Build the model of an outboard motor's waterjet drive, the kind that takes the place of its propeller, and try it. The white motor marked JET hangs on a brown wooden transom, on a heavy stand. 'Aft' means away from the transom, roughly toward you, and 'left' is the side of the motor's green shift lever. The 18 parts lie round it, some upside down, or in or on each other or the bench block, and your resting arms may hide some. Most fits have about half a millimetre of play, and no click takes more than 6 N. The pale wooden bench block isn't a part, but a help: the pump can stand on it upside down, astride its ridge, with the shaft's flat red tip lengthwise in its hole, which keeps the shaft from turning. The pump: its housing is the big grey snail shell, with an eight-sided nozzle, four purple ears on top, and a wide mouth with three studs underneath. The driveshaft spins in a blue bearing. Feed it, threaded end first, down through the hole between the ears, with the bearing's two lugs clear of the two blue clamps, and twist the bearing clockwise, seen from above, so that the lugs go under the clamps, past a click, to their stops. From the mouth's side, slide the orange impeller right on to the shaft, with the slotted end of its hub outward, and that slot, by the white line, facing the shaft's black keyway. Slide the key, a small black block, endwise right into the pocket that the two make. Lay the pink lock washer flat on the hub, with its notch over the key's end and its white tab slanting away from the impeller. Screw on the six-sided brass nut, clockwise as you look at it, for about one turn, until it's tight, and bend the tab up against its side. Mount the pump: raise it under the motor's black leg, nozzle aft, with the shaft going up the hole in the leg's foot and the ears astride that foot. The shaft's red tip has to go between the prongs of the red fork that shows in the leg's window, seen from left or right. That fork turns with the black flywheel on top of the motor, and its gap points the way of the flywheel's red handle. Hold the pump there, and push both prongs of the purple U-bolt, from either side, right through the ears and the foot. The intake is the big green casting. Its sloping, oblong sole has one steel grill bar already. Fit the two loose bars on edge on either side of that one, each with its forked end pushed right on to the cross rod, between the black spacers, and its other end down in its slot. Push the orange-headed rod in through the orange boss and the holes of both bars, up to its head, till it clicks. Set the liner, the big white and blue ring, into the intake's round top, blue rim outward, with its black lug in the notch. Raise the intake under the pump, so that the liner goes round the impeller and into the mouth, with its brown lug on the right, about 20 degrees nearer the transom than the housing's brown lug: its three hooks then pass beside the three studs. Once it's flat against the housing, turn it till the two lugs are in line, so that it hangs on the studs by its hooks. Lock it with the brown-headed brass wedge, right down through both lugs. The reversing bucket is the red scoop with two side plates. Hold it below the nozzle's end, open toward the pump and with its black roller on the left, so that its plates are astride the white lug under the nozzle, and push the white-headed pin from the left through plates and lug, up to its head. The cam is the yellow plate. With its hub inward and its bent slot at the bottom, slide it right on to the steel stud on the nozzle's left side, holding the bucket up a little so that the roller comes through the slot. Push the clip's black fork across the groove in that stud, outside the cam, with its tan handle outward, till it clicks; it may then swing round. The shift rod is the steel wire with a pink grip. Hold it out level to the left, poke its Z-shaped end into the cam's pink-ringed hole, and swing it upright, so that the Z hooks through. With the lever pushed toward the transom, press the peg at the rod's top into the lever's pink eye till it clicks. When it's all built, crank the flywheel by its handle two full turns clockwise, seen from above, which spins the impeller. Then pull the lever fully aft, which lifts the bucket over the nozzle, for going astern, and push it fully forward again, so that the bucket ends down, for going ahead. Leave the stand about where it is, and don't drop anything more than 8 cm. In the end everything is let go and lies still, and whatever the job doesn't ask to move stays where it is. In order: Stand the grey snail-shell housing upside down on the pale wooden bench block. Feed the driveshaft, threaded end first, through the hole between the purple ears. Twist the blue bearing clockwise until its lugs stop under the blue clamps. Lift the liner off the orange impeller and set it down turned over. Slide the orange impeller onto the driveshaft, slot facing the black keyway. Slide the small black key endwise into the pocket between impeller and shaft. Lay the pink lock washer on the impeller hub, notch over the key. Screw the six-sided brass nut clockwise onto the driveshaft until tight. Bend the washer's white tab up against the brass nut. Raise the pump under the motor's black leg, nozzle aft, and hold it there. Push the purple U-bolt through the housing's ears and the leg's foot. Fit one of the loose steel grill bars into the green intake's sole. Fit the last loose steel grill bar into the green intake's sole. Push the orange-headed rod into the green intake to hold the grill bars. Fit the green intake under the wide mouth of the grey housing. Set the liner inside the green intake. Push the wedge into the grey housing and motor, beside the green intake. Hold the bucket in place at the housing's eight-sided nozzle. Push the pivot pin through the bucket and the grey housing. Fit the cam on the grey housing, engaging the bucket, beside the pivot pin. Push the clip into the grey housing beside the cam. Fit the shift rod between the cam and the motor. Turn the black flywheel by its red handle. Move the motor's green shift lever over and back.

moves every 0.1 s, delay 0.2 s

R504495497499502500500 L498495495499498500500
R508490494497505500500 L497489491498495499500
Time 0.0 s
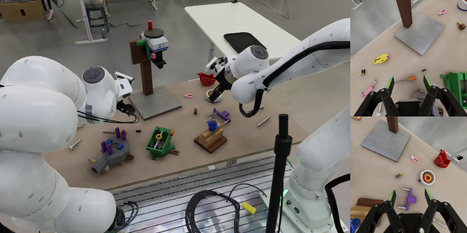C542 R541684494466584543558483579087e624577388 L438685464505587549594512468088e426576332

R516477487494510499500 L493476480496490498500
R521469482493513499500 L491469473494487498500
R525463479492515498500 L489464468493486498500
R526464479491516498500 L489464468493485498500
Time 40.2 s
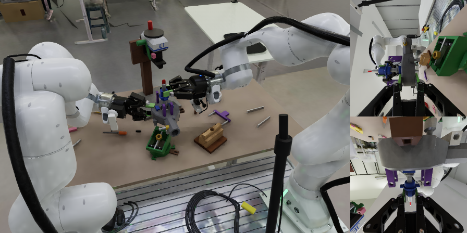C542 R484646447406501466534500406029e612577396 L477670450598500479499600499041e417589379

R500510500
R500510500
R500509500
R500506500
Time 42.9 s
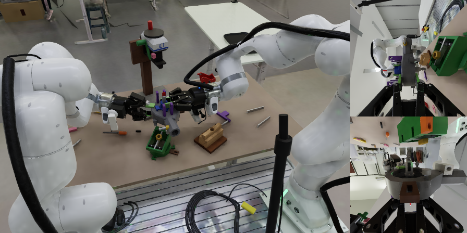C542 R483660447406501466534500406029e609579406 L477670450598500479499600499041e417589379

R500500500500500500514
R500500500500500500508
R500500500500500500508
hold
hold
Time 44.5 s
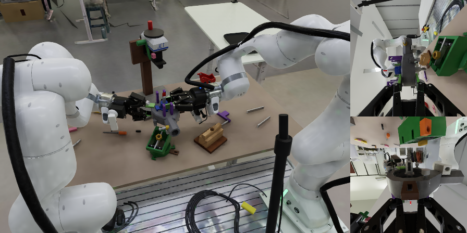C542 R485660448406501466534500406036e609579406 L477670450598500479499600499041e417589379

R526495501505495500500
R523492495509492500500
R521491491511489499500
R518489489513487499500
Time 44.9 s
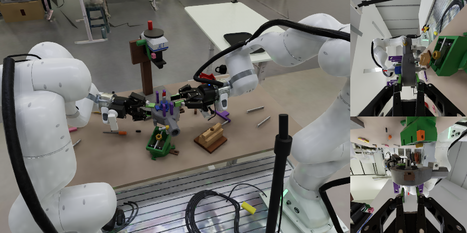C542 R495659449408503462538506408036e612578403 L477670450598500479499600499041e417589379

R517488491513487499500
R517490491513487499500
R516491491514487499500
R514490492514487499500
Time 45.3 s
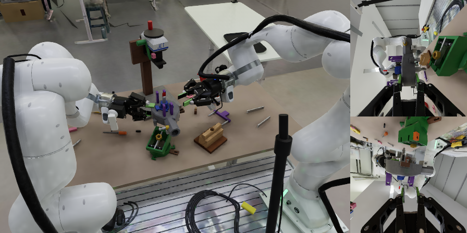C542 R503655445416513447554522419036e613577399 L477670450598500479499600499041e417589379

R513491493513487499500
R511491494513487499500
R510492494513487499500
R509492494514487498500
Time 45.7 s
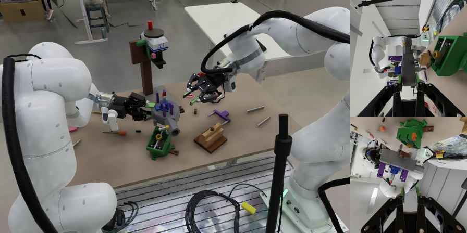C542 R508652442427526436568536436036e614577396 L477670450598500479499600499041e417589379

R508493494514487498500
R505494495514487499500
R504495496513487499500
R503495497513487499500
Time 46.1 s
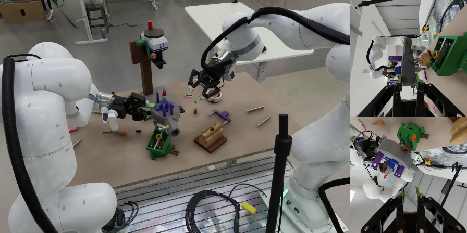C542 R512649439441541431579546459036e614577395 L477670450598500479499600499041e417589379

R502494498513487499500
R501495499513487499500
R499496499514487499500
R497496499514487499500
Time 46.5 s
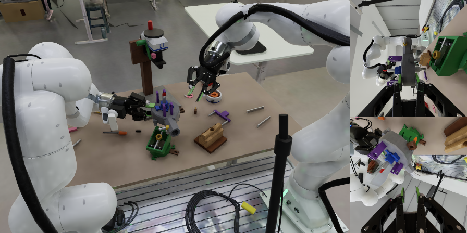C542 R513647438454555430585551484036e614577395 L477670450598500479499600499041e417589379

R496497500514487498500
R495498501513487498500
R494498503513487499500
R492498503513487499500
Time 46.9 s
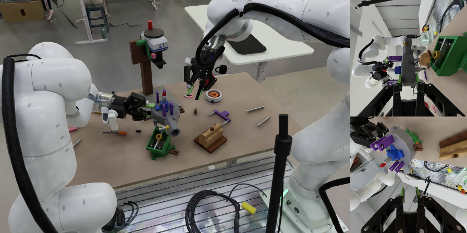C542 R512645438468570436586550511036e612577395 L477670450598500479499600499041e417589379

R491498503514488499500
R489499503514488499500
R489500504514487499500
R487500505514487498500
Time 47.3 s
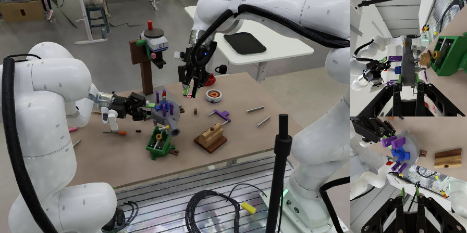C542 R509645439480582446582544536036e611578397 L477670450598500479499600499041e417589379

R485500506514487499500
R484500507513487499500
R484501507513488499500
R481501508514488499500
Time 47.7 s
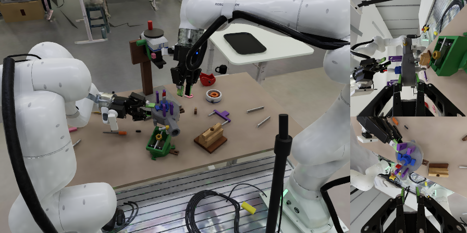C542 R504645440490592461573533560036e608578400 L477670450598500479499600499041e417589379

R480502508514487499500
R479502507514487498500
R480502509512489499500
R486501506508493499500
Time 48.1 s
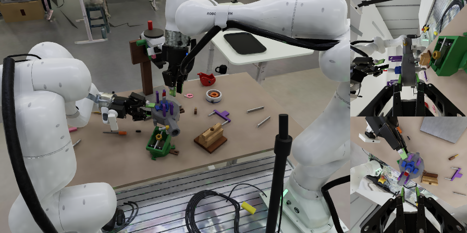C542 R496645443497598479560518578036e605579403 L477670450598500479499600499041e417589379

R490500504506495499500
R490500504506495499500
R489501504505495500500
R491501503504496500500
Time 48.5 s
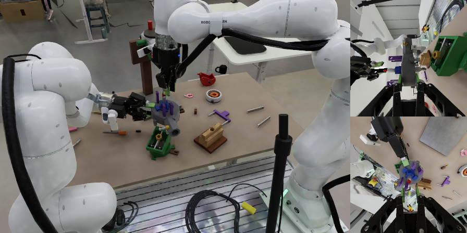C542 R491646446500600491551508585036e602581407 L477670450598500479499600499041e417589379

R493501503504497500500
R493500502504497500500
R493500502504497500500
R493500503503497500500
